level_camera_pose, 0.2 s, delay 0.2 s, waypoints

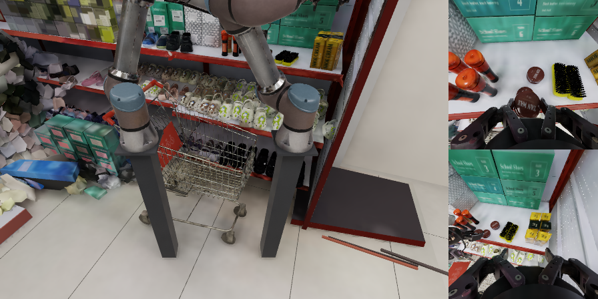R 433 206 1177, 8 87 49, 99 0 -17, 87. L 165 407 1351, 19 89 41, 91 0 -42, 66. Camera 492, 0 64 77, 100 -1 0
R608552544508587549599500483087 L541602588519589541591500458066

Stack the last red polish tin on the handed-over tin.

R608551544509587549599500483088 L544612595516589543594500466048
